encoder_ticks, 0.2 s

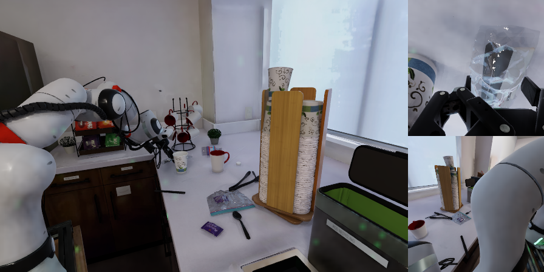R joints 44 59 -3 -69 -27 141 67, 642 508 34, 39 -6 -92, 12 99 -1, 72. Camera 143 -574 512, 54 79 -27, 82 -58 -4
2543,2716,2019,1266,1746,3653,2813,72

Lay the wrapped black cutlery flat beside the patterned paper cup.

2531,2757,2032,1313,1754,3653,2789,31
